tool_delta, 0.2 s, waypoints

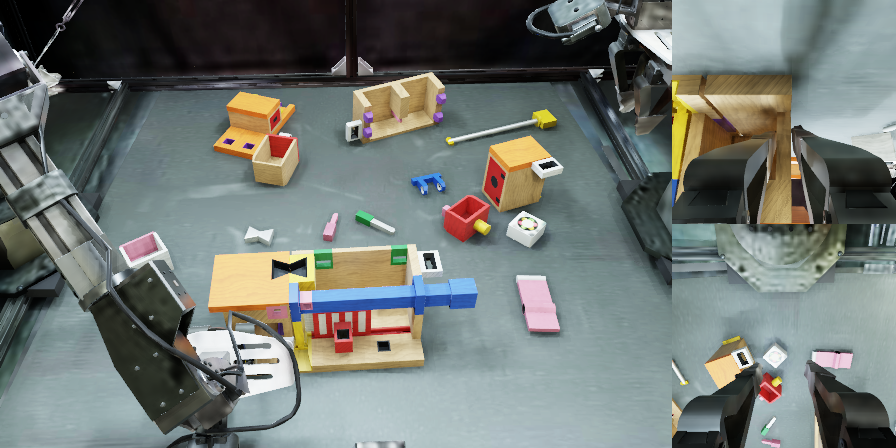R 323 377 557, 0 100 0, -1 0 -100, 35. L -132 550 389, -3 70 71, -100 0 -4, 10. Camera 586, -2 70 72, 100 3 0

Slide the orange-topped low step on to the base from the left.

R500500500500500500501 L500493499499499500490
